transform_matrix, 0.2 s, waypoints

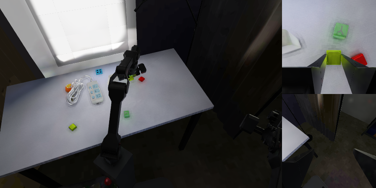R 352 -253 274, 76 -2 -65, -1 -100 1, 86. L 469 479 43, 17 27 -95, 85 -53 1, 28. Camera -167 -27 864, 52 35 -78, 55 -83 0
right matrix: 0.651 -0.013 0.759 0.352 -0.001 -1.000 -0.017 -0.253 0.759 0.010 -0.651 0.274; gripper: 0.086
left matrix: 0.496 0.851 0.175 0.469 0.808 -0.526 0.267 0.479 0.319 0.009 -0.948 0.043; gripper: 0.028

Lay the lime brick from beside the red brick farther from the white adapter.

right matrix: 0.651 -0.012 0.759 0.352 -0.001 -1.000 -0.015 -0.252 0.759 0.009 -0.650 0.274
left matrix: 0.517 0.837 0.182 0.468 0.795 -0.548 0.262 0.454 0.319 0.009 -0.948 0.043; gripper: 0.022
